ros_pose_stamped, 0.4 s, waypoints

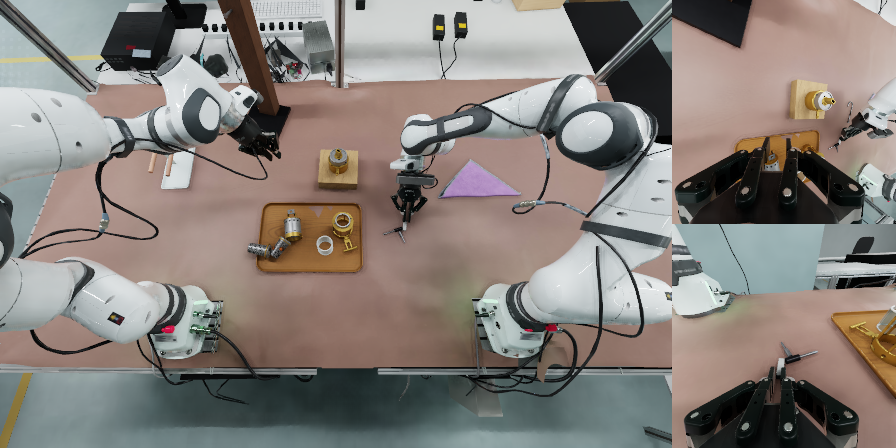R 309 -232 20, -81 7 -58, 8 100 0, 12. L 446 221 225, 0 -40 -91, 1 -91 40, 28. Camera -53 17 935, 35 1 -94, -1 -100 -1
right_pose: {position: {x: 0.3089, y: -0.2321, z: 0.0195}, orientation: {x: -0.036, y: -0.889, z: -0.019, w: 0.456}}
right_gripper: {position: 0.0117}
left_pose: {position: {x: 0.4460, y: 0.2207, z: 0.2250}, orientation: {x: 0.978, y: 0.006, z: 0.001, w: 0.206}}
left_gripper: {position: 0.0278}

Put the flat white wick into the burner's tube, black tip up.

right_pose: {position: {x: 0.3076, y: -0.2360, z: 0.0672}, orientation: {x: -0.045, y: -0.898, z: -0.001, w: 0.438}}
right_gripper: {position: 0.0000}
left_pose: {position: {x: 0.4452, y: 0.2214, z: 0.2245}, orientation: {x: 0.979, y: 0.007, z: 0.001, w: 0.206}}
left_gripper: {position: 0.0280}
